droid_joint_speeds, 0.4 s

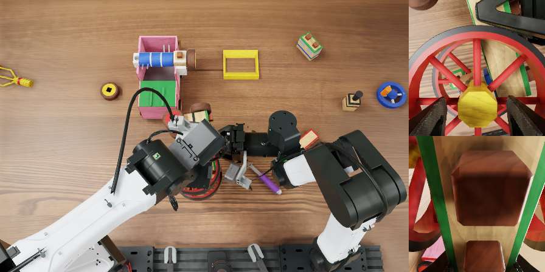R joints 23 108 27 68 -63 -100, 263 20 126, 7 99 -11, 4 11 99, 31. L joints -50 77 64 -61 -5 -40, 193 50 170, 25 -14 -96, -16 -98 11, 49. Camera 20 23 905, 32 0 -95, -2 -100 -1

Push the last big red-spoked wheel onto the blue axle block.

[-0.07, -0.14, 0.20, -0.82, -0.12, 0.23, 1.00, 0.11, -0.10, 0.26, -0.35, 0.04, 0.11, 0.45]
